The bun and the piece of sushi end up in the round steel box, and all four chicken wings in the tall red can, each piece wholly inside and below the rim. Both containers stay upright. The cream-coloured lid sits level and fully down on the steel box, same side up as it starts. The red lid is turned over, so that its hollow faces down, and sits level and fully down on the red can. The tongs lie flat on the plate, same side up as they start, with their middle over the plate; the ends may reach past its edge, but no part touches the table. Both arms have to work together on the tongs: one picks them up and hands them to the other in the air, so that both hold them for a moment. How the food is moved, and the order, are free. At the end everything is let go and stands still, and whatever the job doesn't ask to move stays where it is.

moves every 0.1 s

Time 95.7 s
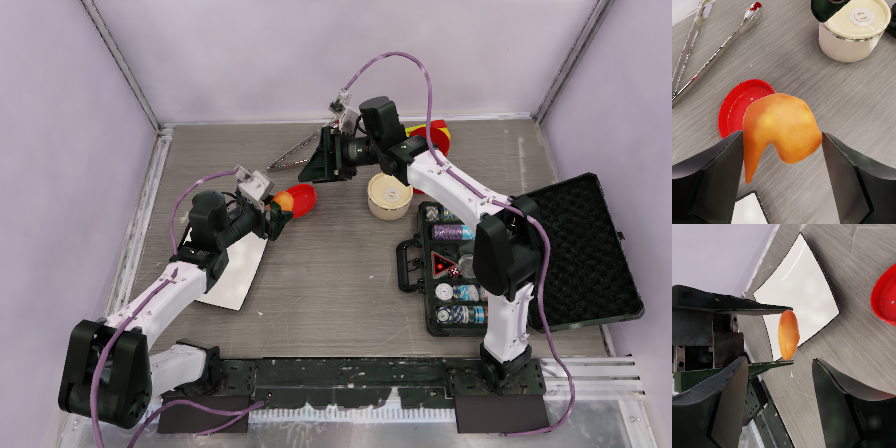C560 R476681385410539518542575550048 L465696378563525574575506434057

R498479488503497504500 L509450504517503494490
R499481489503498503500 L508453504516503495490
R499487493502498502500 L506464504512502496490
R500496497 L503480503507501497490
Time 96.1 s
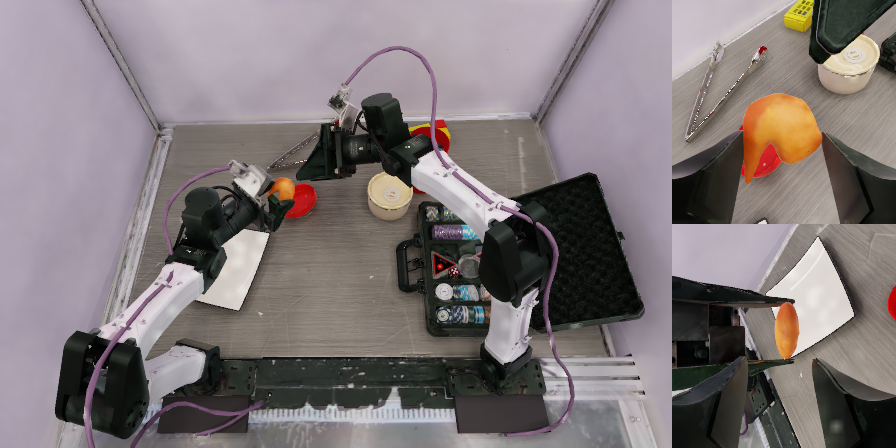C560 R476674382408534517538575554048 L467684379566512574573512433057

R500505501 L501495502
R500508502 L500502501
R500507502 L499505501
R500507503 L499506500
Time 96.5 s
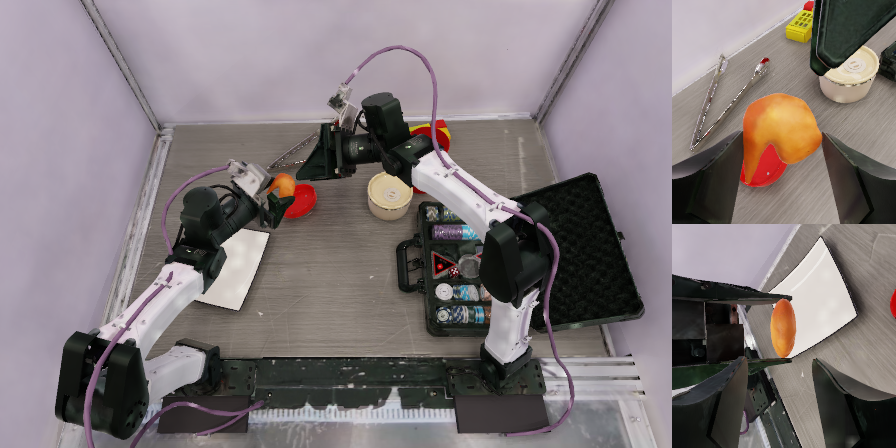C560 R476674382408534517538575554048 L467682379566509574573514433057

R500507502 L499507500
R500507502 L499507500
R500507502 L499507500
R500507502 L499507500
R500506502 L500506500
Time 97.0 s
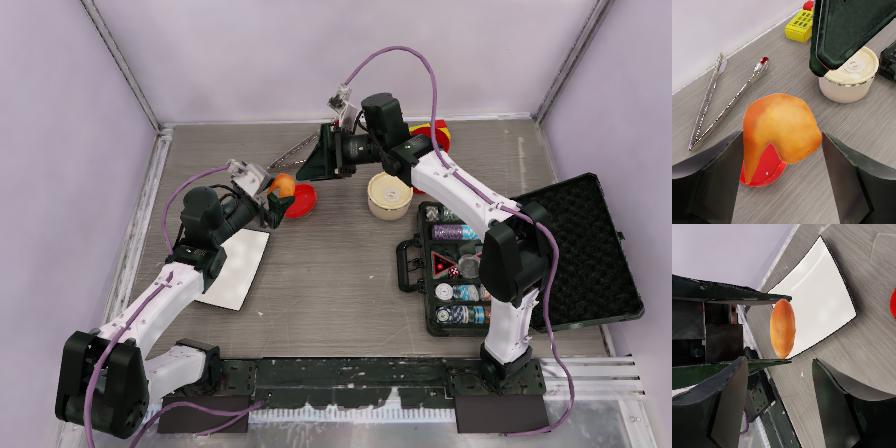C560 R476675382408534517538575554048 L467682379566509574573513433057

R500505502 L500506500
R500503501 L500505499
L499504500
L499503499
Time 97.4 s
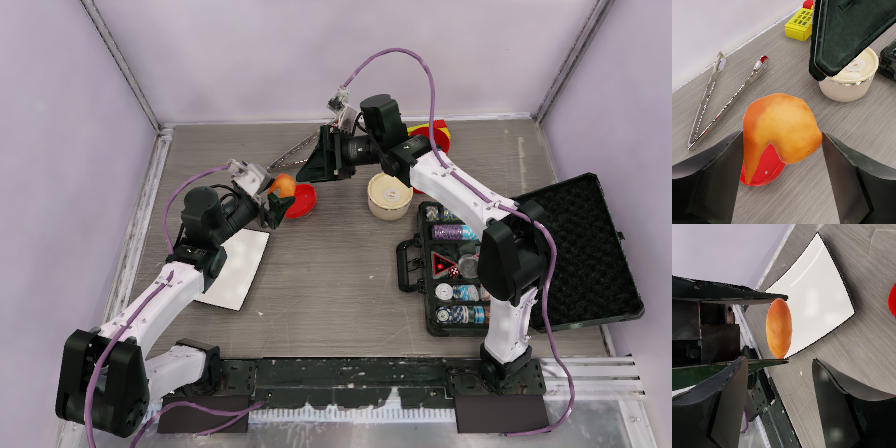C560 R476676382408535517539575553048 L467683379566510574573512433057

L499503499
L499503499
R501498501 L499503499
R501498501 L499503500
R500498501 L499502499
R500498501
R500498501
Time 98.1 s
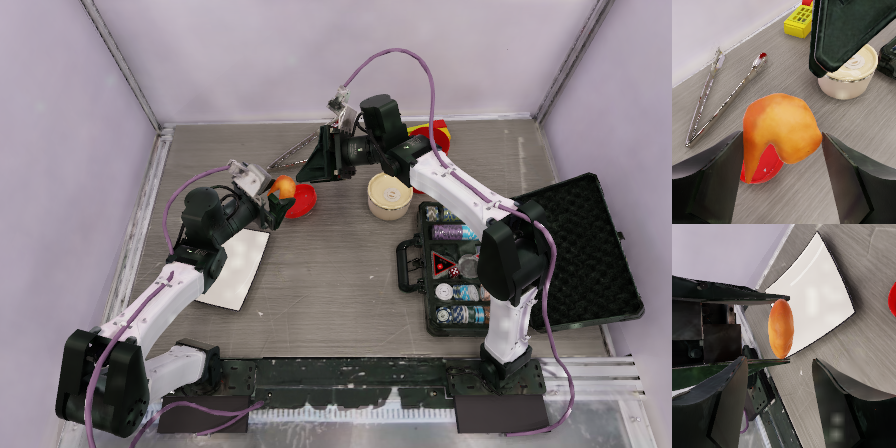C560 R476676382408536516539576553048 L467683379566511574573512433057

R500498501
R500498501
R500498501
R500498501
R492502501
R484505500499500500500
R476510501
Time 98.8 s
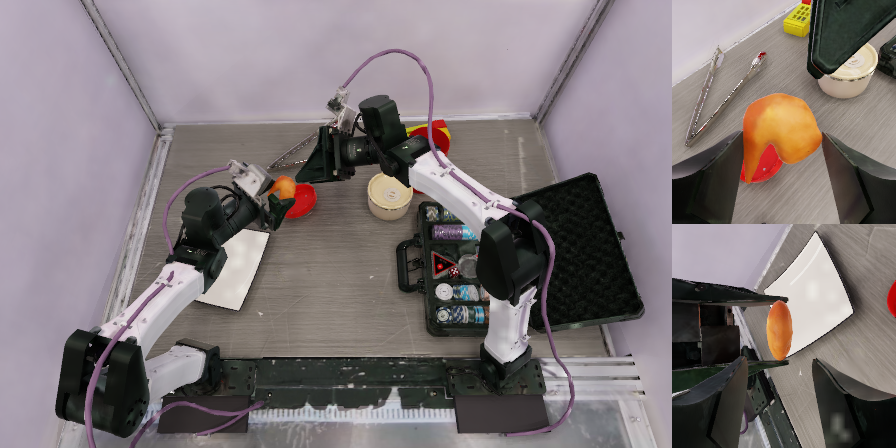C560 R475678382408537516539576552048 L467684379566511574573512433057

R468512501498499500500
R470509500
R475504501
R482500501
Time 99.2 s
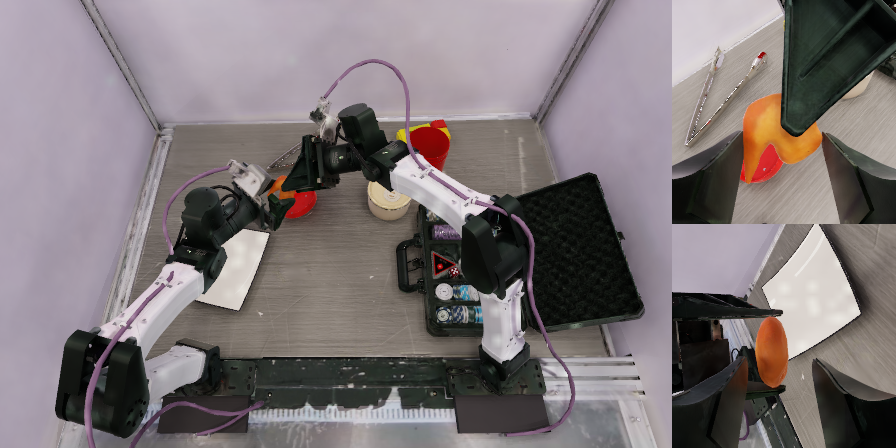C560 R467684381409539513540577550048 L467683379566511574573512433057

R485496502503501502500
R488494503504501503500
R491493503503501503500
R493493503503501503500
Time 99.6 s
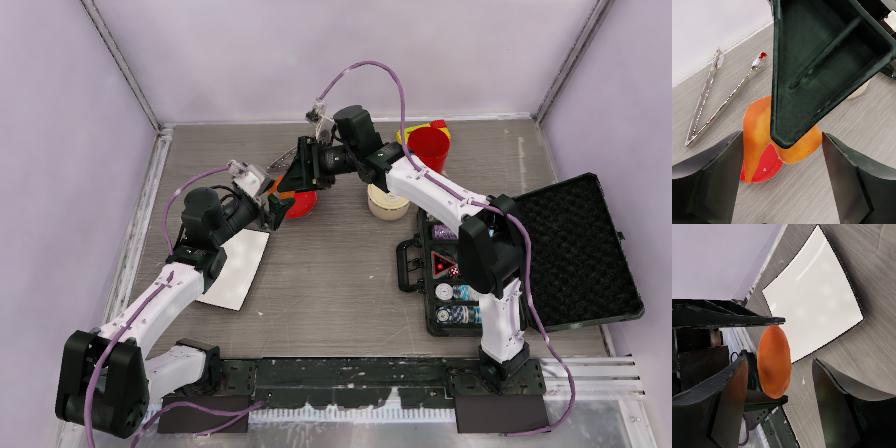C560 R465684381409539514540576550048 L467683379566511574573512433057

R495494503502500502500
R495495502
R495495502
R495496501502500502460
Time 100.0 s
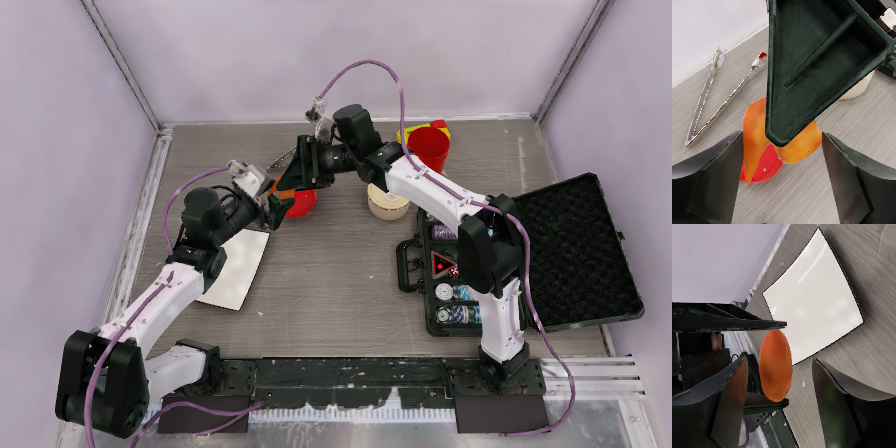C560 R465683381409538514540576551042 L467683379566511574573512433057

R496496501502500501460
R497497500501500501464
R499499502501501500478
R499499501501501500478 L501499501501500500514
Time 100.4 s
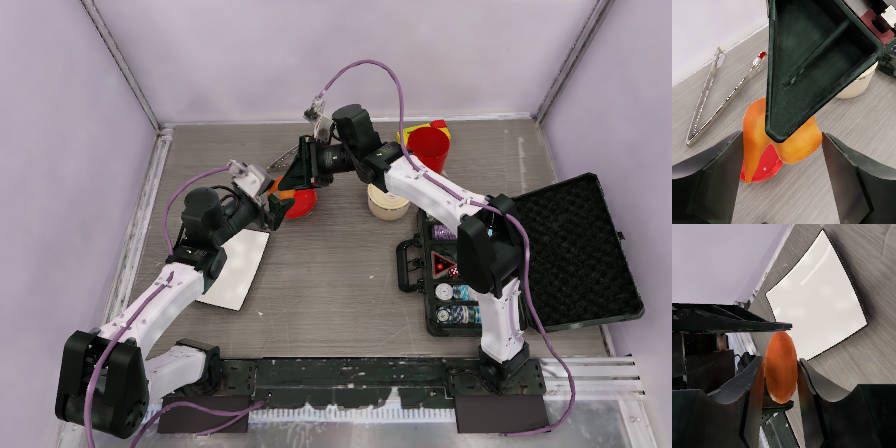C560 R464683381408537514539577551023 L467684379566511574573512433057

R499499501501500500478 L501499501501500500514
R508494504502501500490 L497496496500500500513
R518490507502501500490 L492493492
R538491521506508495490 L485492488495497499500
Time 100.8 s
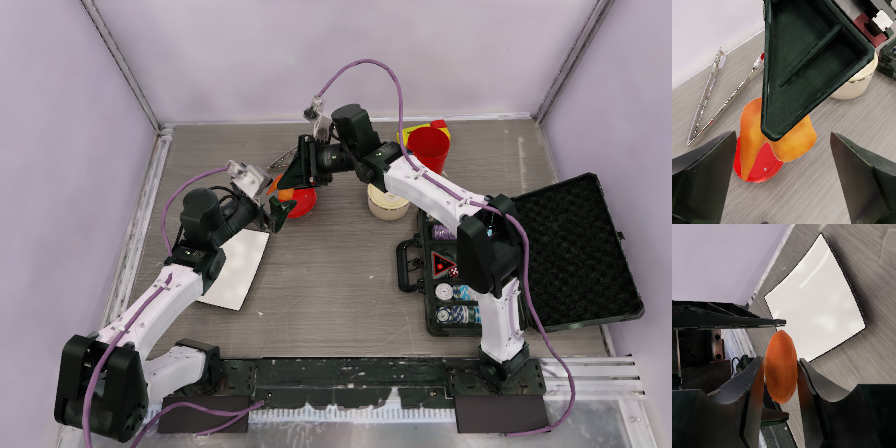C560 R464682382409537516540576552023 L466682378566510575574513434070

R556491533511514491490 L479495487490495498500
R579492545515521486490 L479513501476488495500
R594490547519524482490 L483528516465482491500
R602495540518525478490 L486544530456473489500
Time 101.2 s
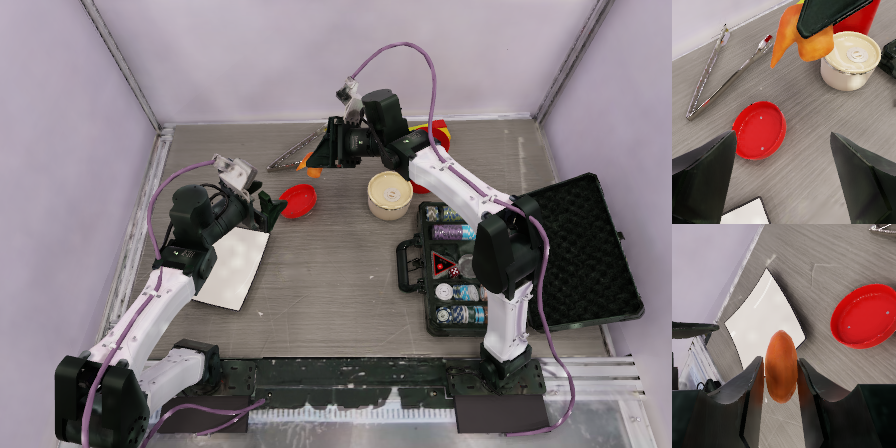C560 R483680397418542539557564552023 L461683379559520578580498440070

R603503533516524475490 L484558538450465488500
R605511524513524472490 L481568535449458490460
R607515518510523470490 L480569531450454493460
R610515509508523469490 L478565524457453497463
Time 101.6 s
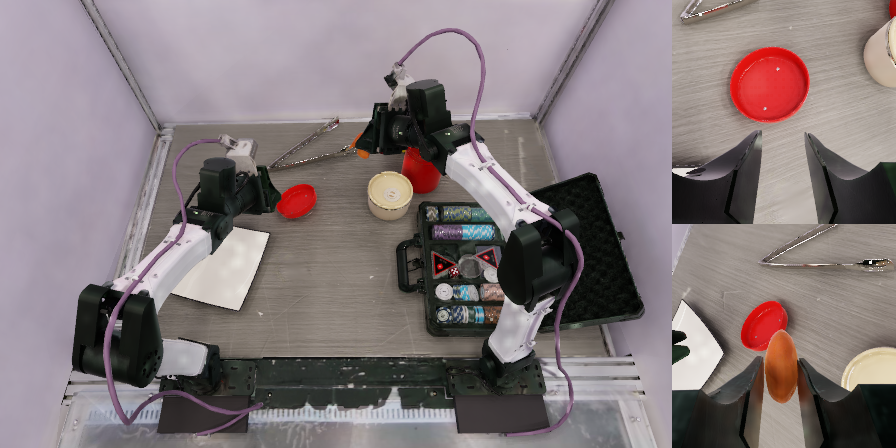C560 R510679408441550563581541543023 L457703390532556577594472481029

R612511503507522468490 L476561519462453500491
R606510494504520469490 L477549510472460503494
R598508489502518470490 L479537505479467504500
R579510485500514475490 L484522501486476504500
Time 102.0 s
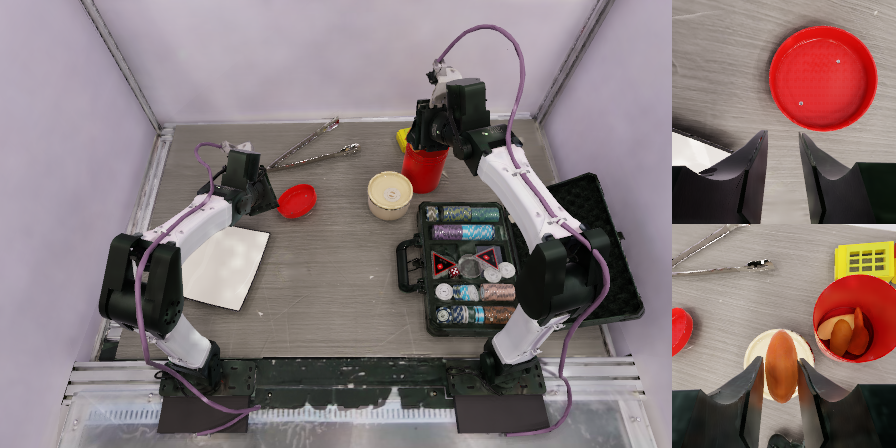C560 R538679410469555577595515527023 L452719394506577564594474522022

R563512483498511480490 L488512502491482504500
R545513482496507485490 L492506502495488503500
R534512483496505489490 L495504501496493503500
R525510485496503492490 L496503500497496502500
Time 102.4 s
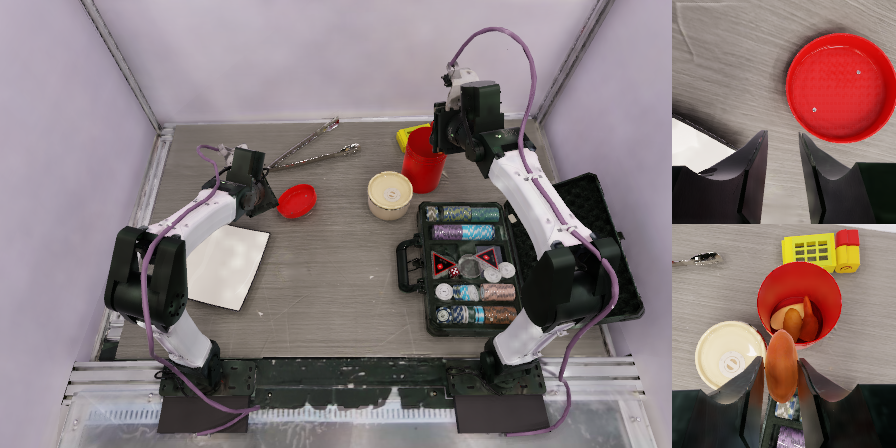C560 R549680409482558580598503520023 L450720394498579561592477533022

R519510485496502494490 L497502501498497502500
R516508486496502496490 L498502502498498502500
R514508486496501497490 L498501502498498502500
R513508486496501497490 L499501502
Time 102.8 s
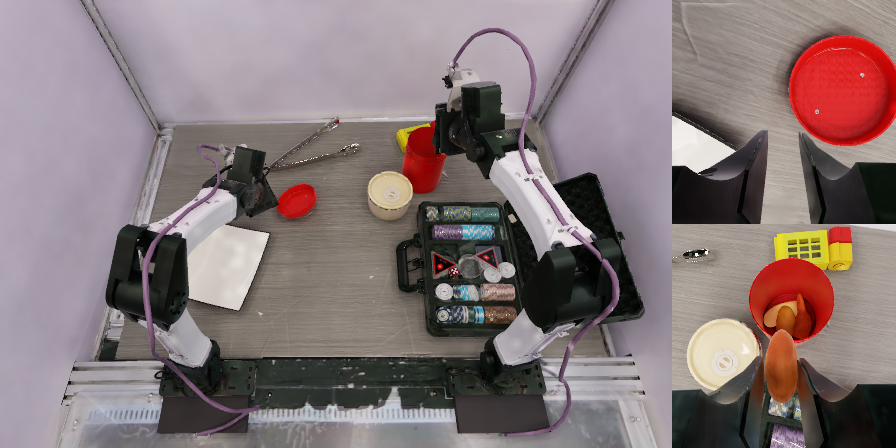C560 R550680409484559579598501520023 L449721395496580560591478534022

R513508486496501497490
R511506488497501498490
R507504492
R503503497
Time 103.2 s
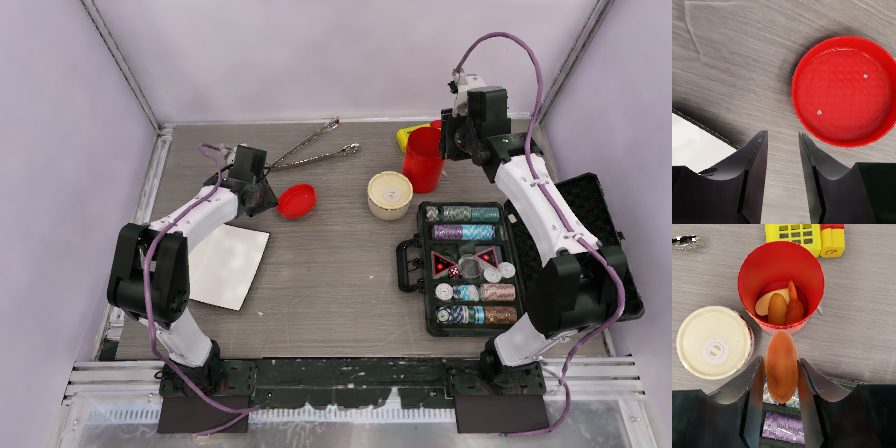C560 R553681406486561578598499519023 L449721395495581559591480535022

R500503499
R499503501
R499502501
hold
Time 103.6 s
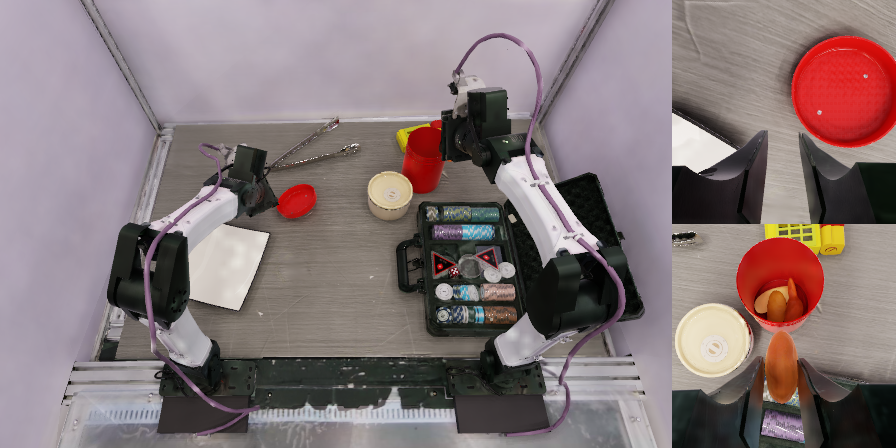C560 R554682405486561578598499519023 L449721395495581559591480535022

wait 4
R498502507498500500490 L501503504
R497503513497500500490 L501507507501500499500
R495505525493500499490 L501513513
R493505536491500499490 L501517519503499498500
R492505541490500498490 L502519523504500498500
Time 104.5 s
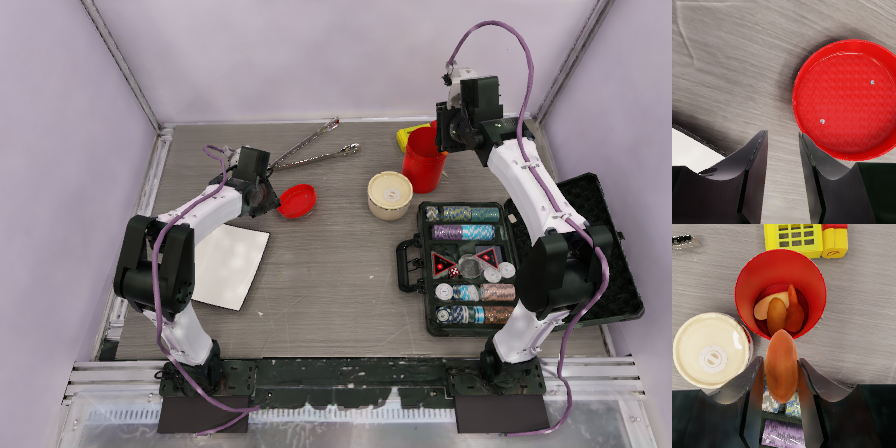C560 R552683413486565574598499519023 L449726397495581558591481535022

R493509538489500498490 L504519526505500497500
R494516532487500498490 L505517521505500497500
R495521529486500498490 L505516517505500497500
R496531524486500498490 L505511511504500497500
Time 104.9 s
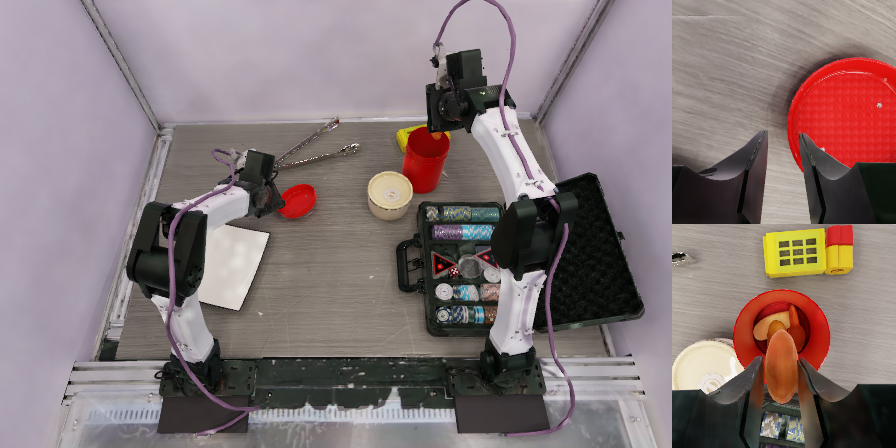C560 R549687427487572568598499519023 L451733401495581559591480535022

R497540518487500498490 L505510506504500498500
R499549511487500498490 L505510501502500498500
R499550509489500498490 L504512498
R499545510493500499490 L503514495
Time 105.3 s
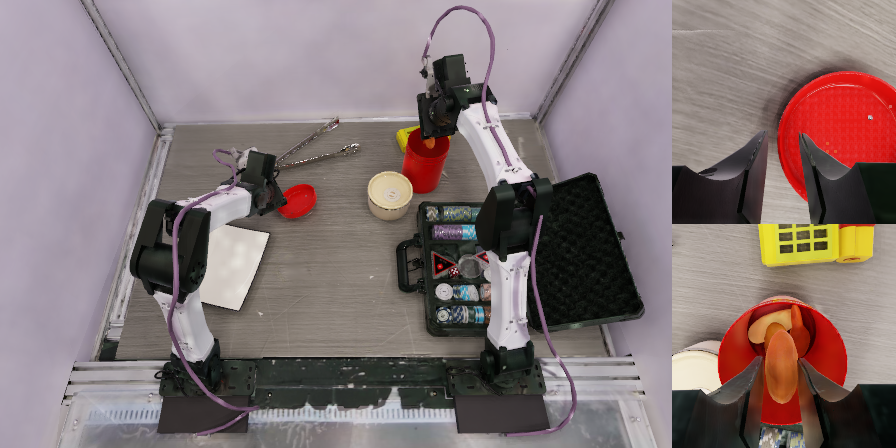C560 R549703430489581558598499519023 L452734404496579562591477535022

R499541511495500500490 L502515492
R499532511 L500513492
R499530509 L499510493
R500527506 L498509494
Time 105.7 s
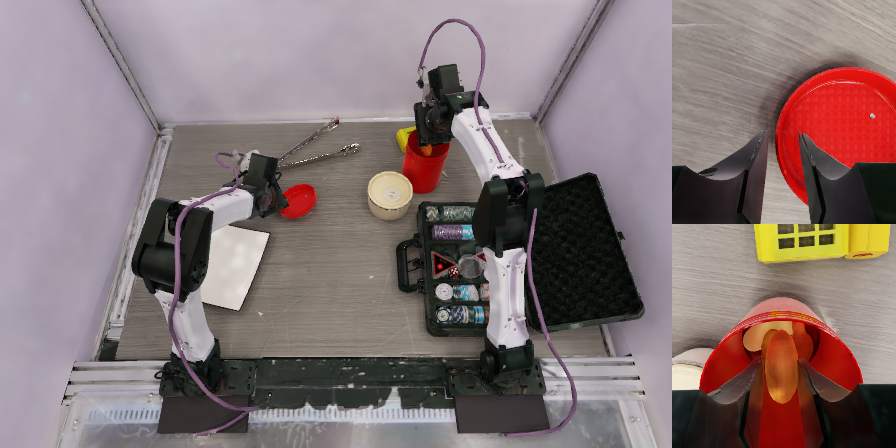C560 R549711431490583555598499519023 L453735403497579562591477535022

R499522505 L498509494
R499513506 L498509494
R499509507 L498509493
R500507505 L498508494
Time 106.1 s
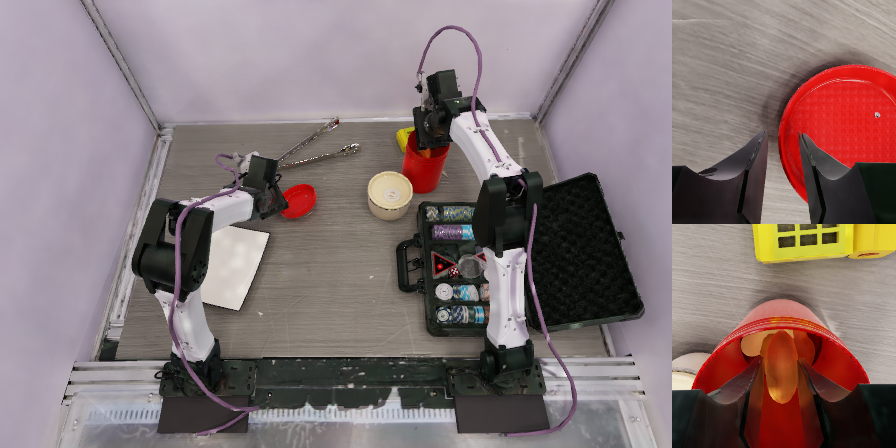C560 R549714432490582556598499519023 L452737402496579561591477535022

R500507504 L499505496
R500508503 L500501500
R500508502
R500508502
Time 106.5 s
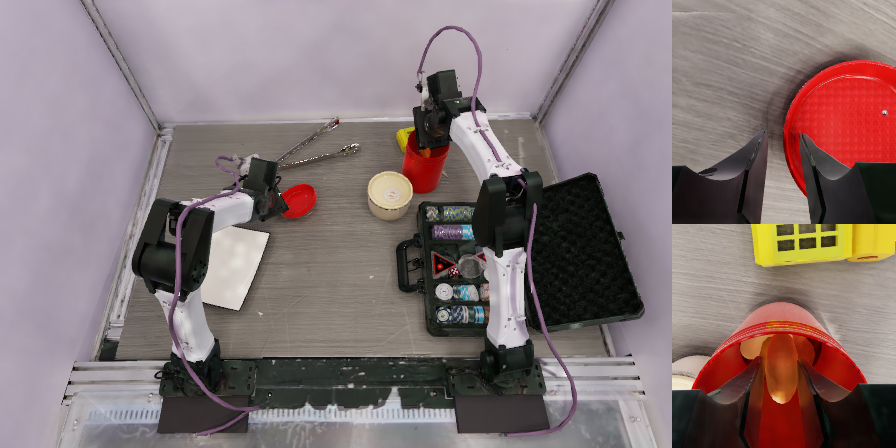C560 R549715433490582556598499519023 L452738402496579561591477535022

R500506501
R500504500
hold
hold
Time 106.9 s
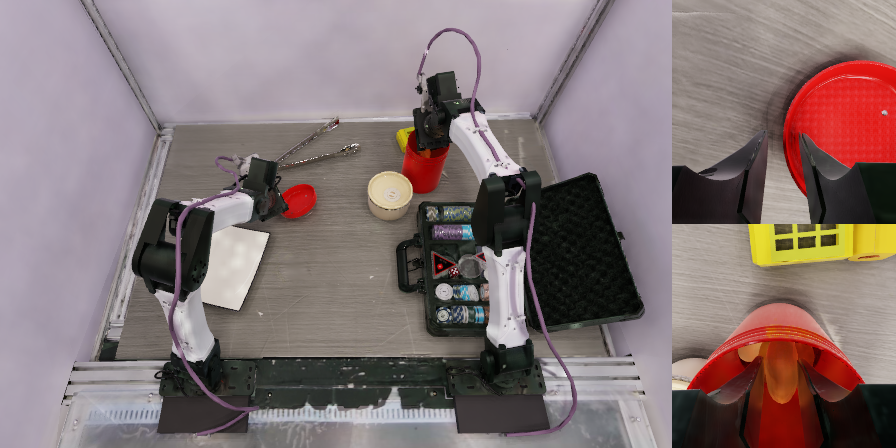C560 R549716433490583556598499519023 L452738402496579561591477535022

hold
hold
R499499499499500500514 L500499500501500500478
R499499500500500500512 L500500500501500500478
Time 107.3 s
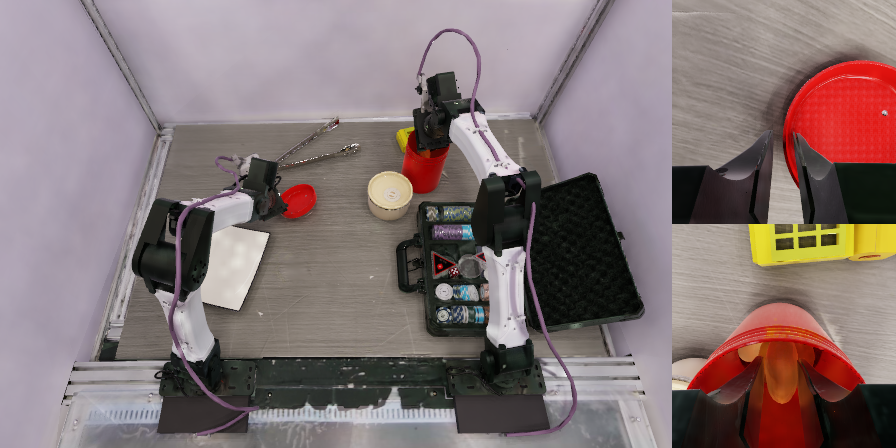C560 R549716433490583555598499519029 L452738402496579561591477535009

R499491500500500500511 L500493500500500500486
R499483500 L499486500
R500466497 L500470500
R500451495501500500500 L501455501500500499500
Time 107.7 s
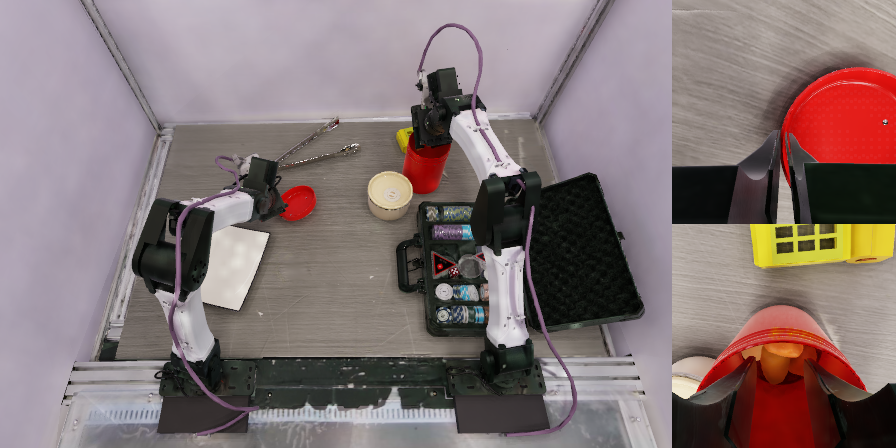C560 R549712434490582556598499519035 L452737401496581559591478536004

R503438482504500500500 L507442501501498493497
R505434470505500501500 L514432501502497486497
R501434458506502503500 L523437497501495475497
R496421455510503505500 L531447492498494467497
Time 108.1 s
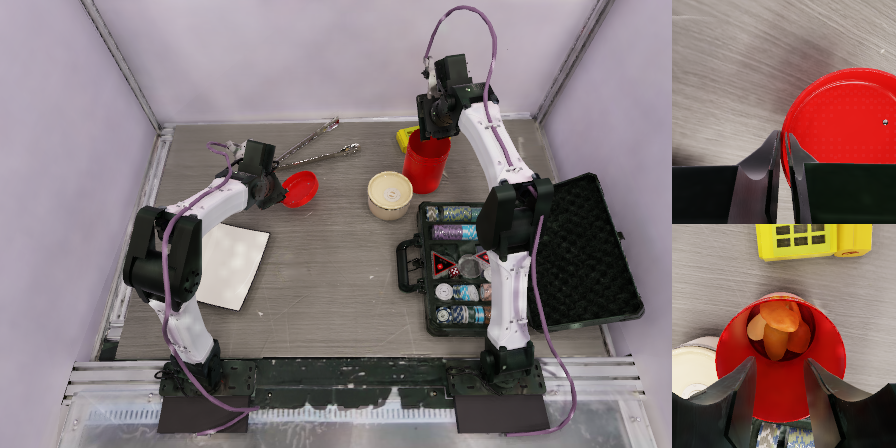C560 R550698428489580559598500518035 L456723402503580560587468538004

R473423461516509514500 L537455486493493460497
R452435468518515523500 L539455485490491455497
R429455471517518533500 L539447485488491452497
R417465475517521540500 L540438484488491450497
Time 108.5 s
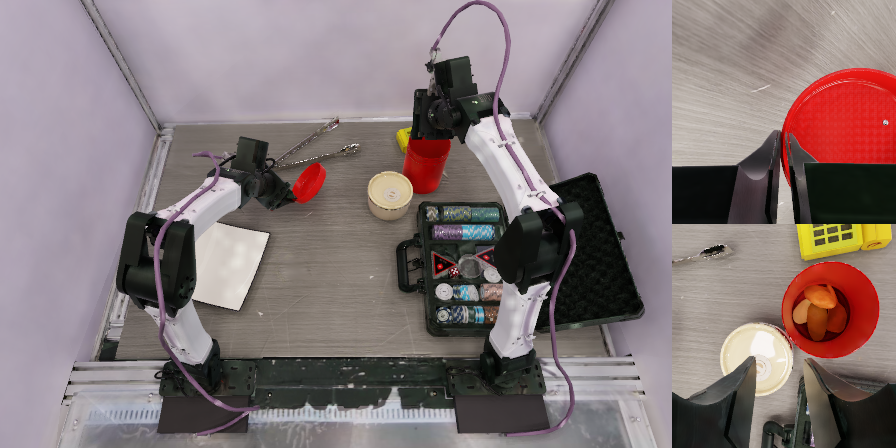C560 R537684415482570569598516510035 L466718398527581552566445551004

R420466474516523547500 L539430482486492449497
R426459472516524552500 L537425480484493449497
R434449467516523557500 L532426477482495452497
R440442462515522561500 L528427475480497454497
